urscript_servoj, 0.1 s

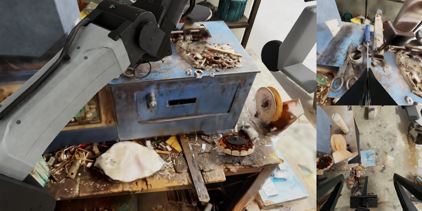R joints -13 76 98 -84 -6 -11, 270 -444 306, 48 -1 -88, -2 -100 0, 98. L joints -44 106 121 -58 -39 -37, 407 150 352, 85 5 -53, 13 -99 11, 3. Camera -61 175 634, 69 -10 -72, -14 -99 1
servoj([-0.2280, 1.3193, 1.7102, -1.4669, -0.1015, -0.1878]) # right
rq_move(0) # right
servoj([-0.7739, 1.8569, 2.1189, -1.0058, -0.6808, -0.6523]) # left
rq_move(247) # left

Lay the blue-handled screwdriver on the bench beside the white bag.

servoj([-0.7752, 1.8635, 2.1293, -1.0116, -0.6799, -0.6593]) # left
rq_move(255) # left
